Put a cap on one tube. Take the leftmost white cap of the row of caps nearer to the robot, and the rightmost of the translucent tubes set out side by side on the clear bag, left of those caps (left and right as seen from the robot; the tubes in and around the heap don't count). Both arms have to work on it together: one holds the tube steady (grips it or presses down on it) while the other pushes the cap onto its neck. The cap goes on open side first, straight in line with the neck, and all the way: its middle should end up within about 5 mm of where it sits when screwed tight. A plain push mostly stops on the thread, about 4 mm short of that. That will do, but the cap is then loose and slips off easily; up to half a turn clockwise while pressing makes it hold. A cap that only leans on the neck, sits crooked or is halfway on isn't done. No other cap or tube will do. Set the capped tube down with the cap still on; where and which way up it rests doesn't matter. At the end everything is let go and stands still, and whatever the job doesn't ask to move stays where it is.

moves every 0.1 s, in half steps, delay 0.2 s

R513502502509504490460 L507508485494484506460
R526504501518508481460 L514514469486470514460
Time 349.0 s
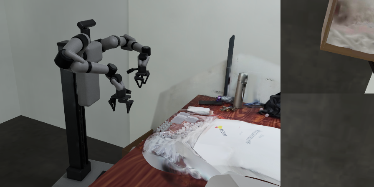C520 R473672653499600498593500463089e404584622 L505660742500600501534499594089e471596818

R537510502532512471461 L524526449477450525460
R543514506543514465481 L527532435469438532475e511542483
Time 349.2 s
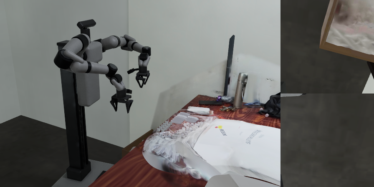C520 R476671653505600502592496461065e403584622 L507661740499600499527502596065e471598818

R547516500543518461500e473490501 L529536428466434536491e509542484
R545518494542520463500e484498502 L534530430469436531500
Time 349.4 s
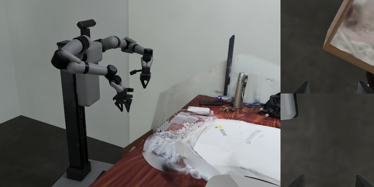C520 R481671655517597515590491457037e400584621 L510664735491599489507512599034e472602817

R549510499543518461500 L539524426468434529500
R556506501542516457500 L531532427467434533500
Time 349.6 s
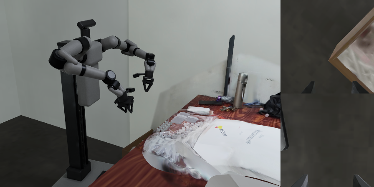C520 R486673654532590528585486449035e397584621 L513667729484595475482522596029e473606815

R548516502543518461500 L530536430466434536500
R548516504546518462500 L530534430465434534500
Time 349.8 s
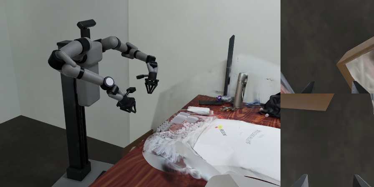C520 R492673655548579539579481442035e397586621 L518669721483590460457530585029e473612813

R555510510547516460500 L530534430467434533500
R553512511545516460500 L532536429467434533500
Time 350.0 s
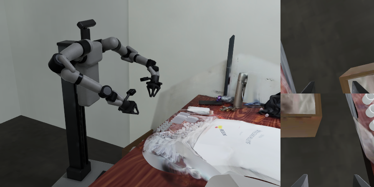C520 R497674654561564546572479434035e397591620 L522672714485583446435533568029e473618811

R551512511545516460500 L532534429467434533500
R552512513547516460500 L532534429468434535500
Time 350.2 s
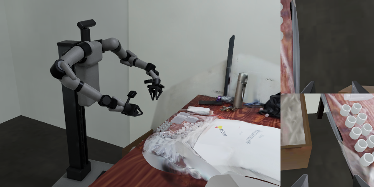C520 R503674654572547551565480427035e399600620 L527675708491575434417531547029e472625808

R553512513546516458500 L533530433469436532500
R552512515548516457500 L532528435469440531500
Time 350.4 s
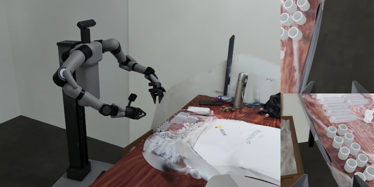C520 R508675654581527553558482420035e401611622 L530679701500566425406525522029e470634804

R551510518549514459500 L529524445473448525500
R549510518547514460500 L525522453478456523500
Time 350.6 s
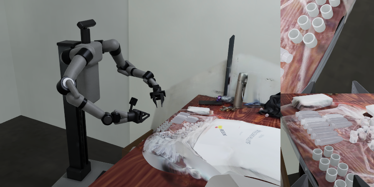C520 R514675653587506549550487414035e404624626 L534682694511559420401516498029e468642798

R544506516540512464500 L518522457486472516500
R538504516534510471500 L516522462492486507500
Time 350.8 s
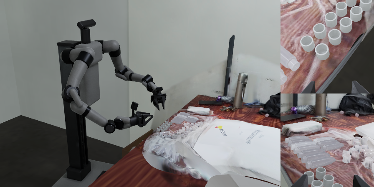C520 R519677653589485544544494410035e407637633 L537684689520553418402507480029e465649791

R528498513524508478500 L511520473497494503500
R519498510517506483500 L506514476
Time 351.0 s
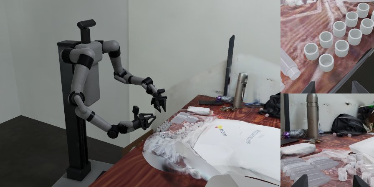C520 R524678654588470537539501408035e412647642 L538687685525551418404501472029e464652786

R507498508507502491500 L507500485
R501500502 L504498494
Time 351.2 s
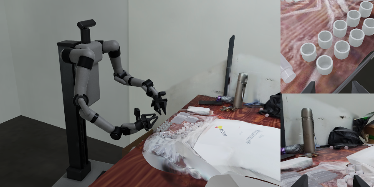C520 R526678655586461532537506407035e416652649 L539689682525551418404499471029e464653783

R499500503
hold
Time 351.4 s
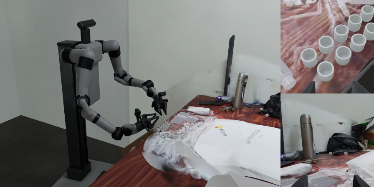C520 R527678655586459531537507407035e417654651 L539689681525551418404500471029e465653782

R499500504
R499500504
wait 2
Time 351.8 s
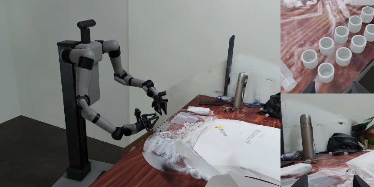C520 R527678655586459531537507407035e417654651 L540689681525551418404500471029e465653782

hold
hold
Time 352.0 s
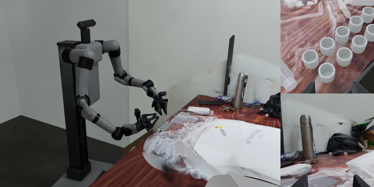C520 R527678655586459531536507407035e417654651 L540689681526551418404500471029e465653782

L506520494500490500500
L510538488500480500500
L503540478499486503500
L501534472499494503500
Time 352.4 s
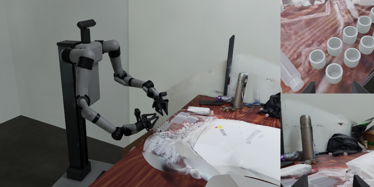C520 R527677655586459531536507407035e417654651 L542690681531550419406502465029e464654780

L509522473
L511514471
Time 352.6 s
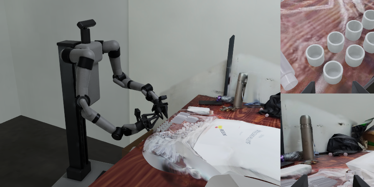C520 R527677655586458531536507407035e417654651 L542696679533551421408500462029e463656777

L509506473
L510504480
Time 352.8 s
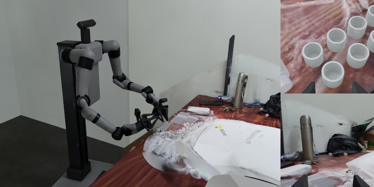C520 R527677655586458530536507407035e417654651 L542699676534551421408500461029e463657773

L505500490498500501484
L501498496498500501484
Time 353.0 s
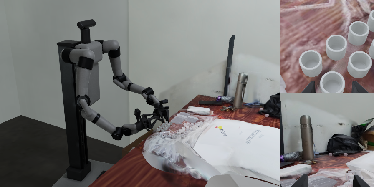C520 R527677655586458530536507407035e417654651 L543700674534551421408500461029e464656771

L499498498500500500493
hold
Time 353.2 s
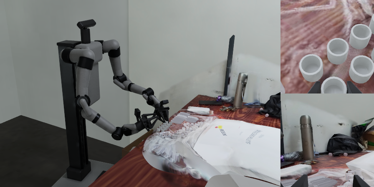C520 R527677655586458530536507407035e417654651 L544700673534551421408500460019e464656770

hold
hold
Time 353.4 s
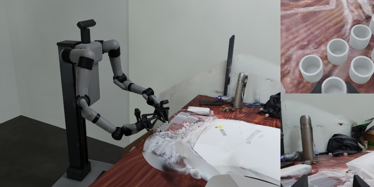C520 R527677655586458530536507407035e417654651 L544700673534551421408500460018e464656770

L499498498500502500506
hold
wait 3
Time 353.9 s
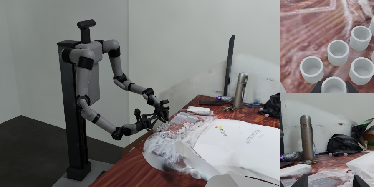C520 R527677655586458530536507407035e417654651 L544699673534551421408500460018e464656770

hold
L499480503
L499460503
L501422502495500510500
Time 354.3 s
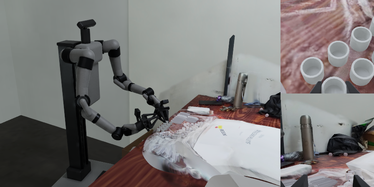C520 R527677655586458531537507407035e417654651 L544699673534551421408500460018e464656770

L502408506493498522500
R505498509 L509420501483498542500
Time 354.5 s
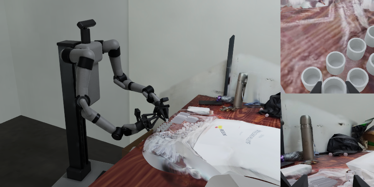C520 R527677655586458531537507407035e417654651 L543694672533551420408499461018e465656771

R511500517 L512450498477498559500
R522498532 L508468493474498569500
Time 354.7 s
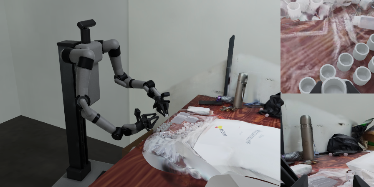C520 R527677655586458531537507407035e417654651 L543685673528551419409487461018e467655771

R529500545 L502466487473500572500
R534494547 L504464488472498570500
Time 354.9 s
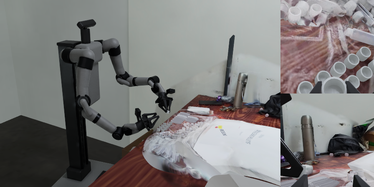C520 R528677656586458531537507407035e418654652 L545681673520551416413471461018e469653769

R535492543 L510456486473498565500
R534488528 L505462485476500556500
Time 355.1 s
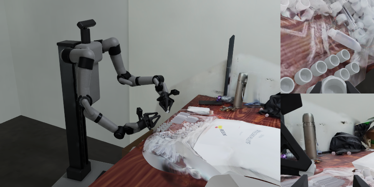C520 R531678662586459531537507407035e420655655 L544679673505546411428440465018e473651763

R531486521 L504468488479500548500
R530486513 L504476492486498533500
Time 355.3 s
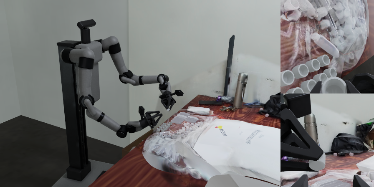C520 R534678666586458530537507407035e423655657 L545676672496538408444423470018e477647758

R529488509 L504482494490498520500
R523492504 L501488496493500511500
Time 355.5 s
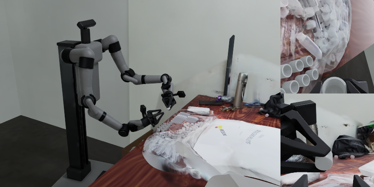C520 R535676667585458530536507407035e425655658 L545674671492533406454415474018e480645755

R518494502 L500494500496500506500
R511498500 L500494500
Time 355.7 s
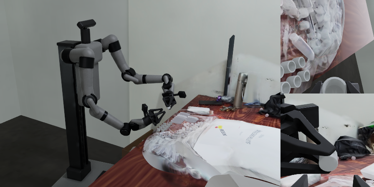C520 R538675669585457531537507407035e427654658 L546673671490529405461411476018e481643753

R508500497 L501496502
R505500496 L500494500e505496507
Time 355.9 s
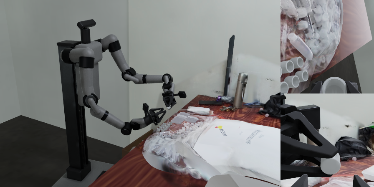C520 R539675669585457531537507407035e427654659 L546673670490529405462410477018e481642753

R506500498 L500494500
R505500496 L503502503
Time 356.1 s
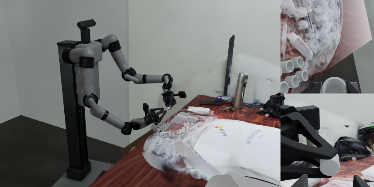C520 R539675669585457531537507407035e428654659 L545672670489527404463410478018e481642753

R505500496 L504508505
R503500497 L503506503
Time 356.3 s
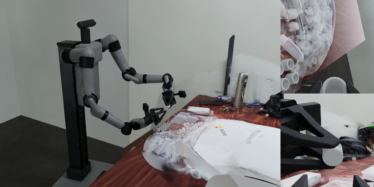C520 R539675669585457531537507407035e428654659 L545670669489525404464409480018e482642753

L501504504
hold
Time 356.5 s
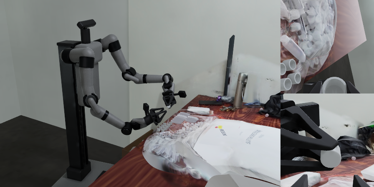C520 R540675669585458530537507407035e428654659 L545671670489526404463409479018e482642754

hold
hold
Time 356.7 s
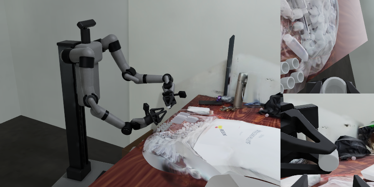C520 R540675669585458531537507407035e428654659 L546672670489527404463409479018e482642754

hold
hold
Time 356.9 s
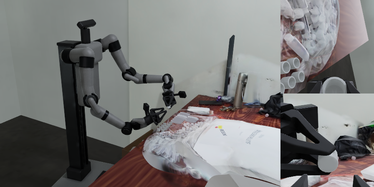C520 R540675669585458531537507407035e428654659 L546672670489527404463409478018e482642754

hold
hold
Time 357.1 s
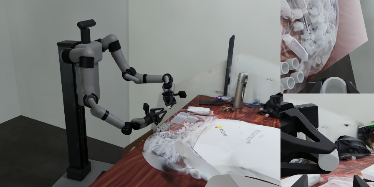C520 R540675669585458531537507407035e428654659 L546671670489527404463409479018e482642754

R513490506
R526480512
R529476515
R524482513
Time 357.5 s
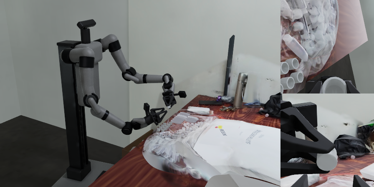C520 R541674669586459530536507407035e429654659 L546671670489527404463409479018e482642754

R512496509502500499475
R501500504500500500475
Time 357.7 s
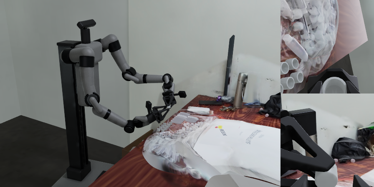C520 R544672670586458530536507407035e430653659 L546671670489527404463409479018e482642754

R499500503500500500486
R498500501500500500493
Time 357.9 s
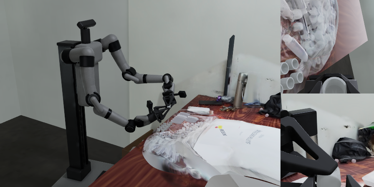C520 R545671671586458530536507407021e431653660 L546671670489527404463409479018e482642754

R499502498500500500493
R499502498500500500493
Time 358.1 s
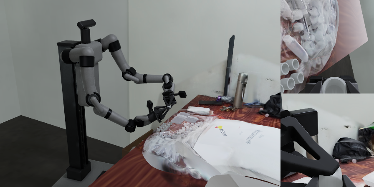C520 R545671671586458530536507407018e431653660 L546671670490527404463410479018e482642754

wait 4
L499502498500500500515
L499500498500500500515
L499500498500500500510
